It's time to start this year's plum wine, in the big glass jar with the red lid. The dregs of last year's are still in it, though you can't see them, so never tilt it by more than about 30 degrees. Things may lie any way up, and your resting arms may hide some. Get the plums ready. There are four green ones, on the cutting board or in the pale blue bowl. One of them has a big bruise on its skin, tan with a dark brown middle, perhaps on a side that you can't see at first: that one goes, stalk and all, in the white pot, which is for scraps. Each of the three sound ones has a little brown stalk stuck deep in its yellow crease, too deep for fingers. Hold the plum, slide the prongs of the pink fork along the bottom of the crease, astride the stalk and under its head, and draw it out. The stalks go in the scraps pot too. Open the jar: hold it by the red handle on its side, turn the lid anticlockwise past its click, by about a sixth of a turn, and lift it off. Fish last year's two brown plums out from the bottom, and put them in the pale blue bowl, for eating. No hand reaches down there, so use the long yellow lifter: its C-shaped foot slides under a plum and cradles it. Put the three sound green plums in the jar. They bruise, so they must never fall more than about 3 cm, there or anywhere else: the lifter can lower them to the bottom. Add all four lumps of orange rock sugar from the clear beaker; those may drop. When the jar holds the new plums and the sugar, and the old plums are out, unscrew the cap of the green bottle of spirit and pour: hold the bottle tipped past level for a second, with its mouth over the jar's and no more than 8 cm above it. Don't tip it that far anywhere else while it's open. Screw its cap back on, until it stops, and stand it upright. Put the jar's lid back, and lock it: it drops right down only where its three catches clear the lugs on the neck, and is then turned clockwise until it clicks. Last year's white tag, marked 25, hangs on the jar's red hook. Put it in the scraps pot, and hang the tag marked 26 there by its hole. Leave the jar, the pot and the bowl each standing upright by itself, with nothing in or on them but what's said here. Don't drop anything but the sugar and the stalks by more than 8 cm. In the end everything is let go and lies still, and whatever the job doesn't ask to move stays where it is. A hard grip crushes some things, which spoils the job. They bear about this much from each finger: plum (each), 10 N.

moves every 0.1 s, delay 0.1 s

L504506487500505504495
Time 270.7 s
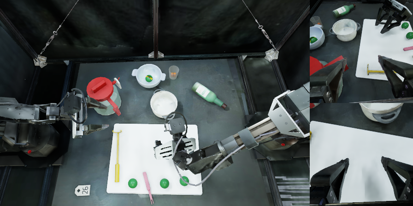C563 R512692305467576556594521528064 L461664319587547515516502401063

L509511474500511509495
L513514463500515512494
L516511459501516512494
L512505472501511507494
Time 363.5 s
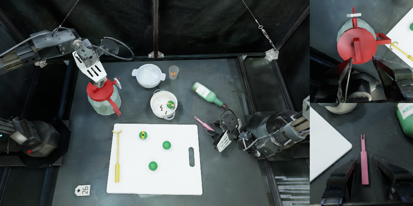C563 R558702324439556556568501573032 L448658351502600500565499424038

L496497507499497503500
L499497505
L501497504
L502496503
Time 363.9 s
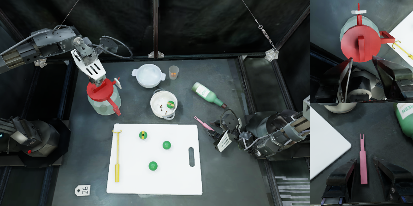C563 R559702324439556556568500573032 L446659352499600498567499426038

L503496503
L502497503
L501499502
hold
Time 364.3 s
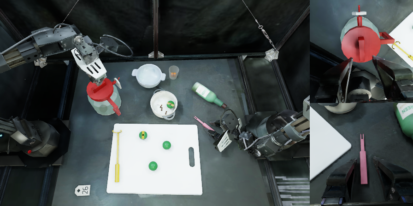C563 R559702324439556556568501573032 L447658353499600499567500426038

hold
hold
R499485500
R498469500
R490461500500501503505
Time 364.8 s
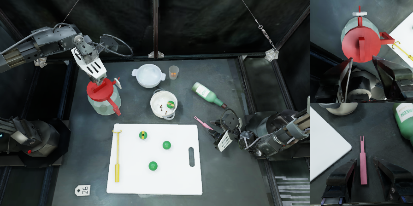C563 R559699324439555557567499574032 L447658353499600499567500426038

R482461501501502504505
R469467501502503505500
R461474500502503506500
R460479500502502506500
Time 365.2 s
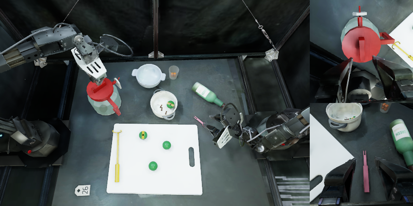C563 R553687325438552559568498573036 L447658353499600499567500426038

R458483500502501505500
R455484500503500505500
R452485500503500505500
R465488499502500504500
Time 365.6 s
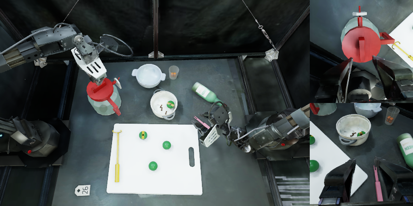C563 R540682326437547562570499571036 L447658353499600499567500426038

R464489499501500504500
R459489500502500505500
R452489501502500505500
R464491500501500504500
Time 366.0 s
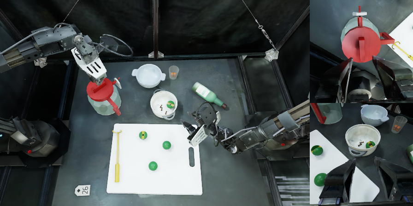C563 R529680326437544564571499571036 L447658353499600499567500426038

R463491499501500504500
R458491499502500505500
R451491501502500505500
R463491501502500504500
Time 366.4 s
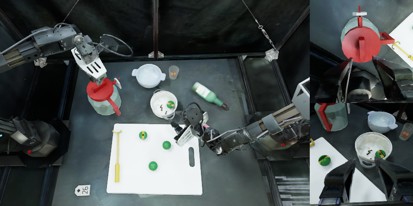C563 R517679326436541565571498570036 L447658353499600499567500426038

R463492501502500505500
R458493500502499505500
R452492501502500506500
R464492501501500505500
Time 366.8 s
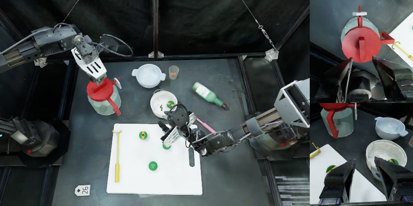C563 R506680327436537567571498570036 L447658353499600499567500426038

R463493501502500505500
R458494502503500506500
R452495503503500506500
R464493502502500506500
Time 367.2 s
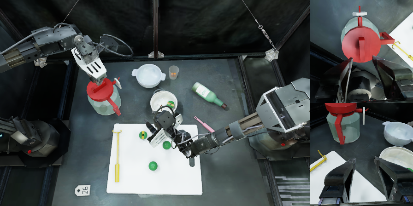C563 R494681327435533568572498569036 L447658353499600499567500426038

R464494502502500506500
R462496501502500507500
R461496501503500507500
R466494502502500506500
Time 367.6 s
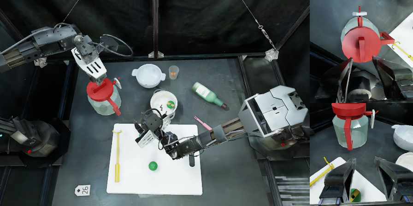C563 R483684328434529570572498569036 L447658353499600499567500426038

R474492501502500505500
R479492501501500505500
R480491501501500506500
R481491500501500506500
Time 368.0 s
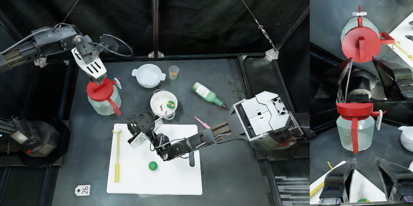C563 R477686328434527571573498568036 L447658353499600499567500426038

R483491501501500505500
R484489501501500505500
R484489501501500505500
R484489501501499505500
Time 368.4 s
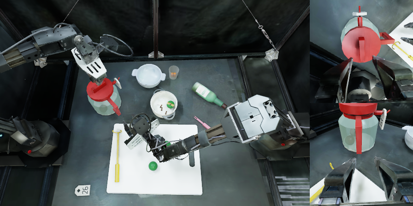C563 R474688328435525571573498568036 L447658353499600499567500426038

R485488501501499505500
R487487501500500505500
R490485500500500505500
R491484500500500505500
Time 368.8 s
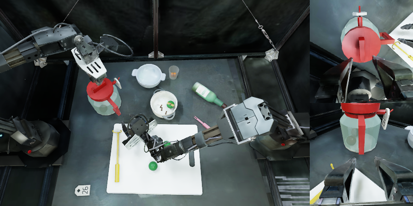C563 R472690328434523572573498568036 L447658353499600499567500426038

R492485499500499504500
R492485499500499504500
R492485499500499504500
R493487499499499504500
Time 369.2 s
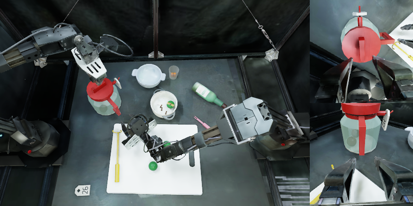C563 R471689328434522572573498568036 L447658353499600499567500426038

R495489500499500503500
R497491501
R499493500
R499495500
